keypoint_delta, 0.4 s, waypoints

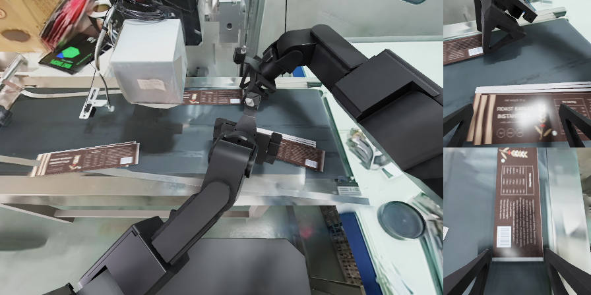R 66 425 434, -57 82 0, 0 0 100, 63. L 71 402 277, 32 58 75, 93 -5 -36, 99. Base. Camera 445, 0 86 50, 100 0 0

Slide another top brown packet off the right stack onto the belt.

R502496501500500486501503509 L500500500505500498497500501 B500500500
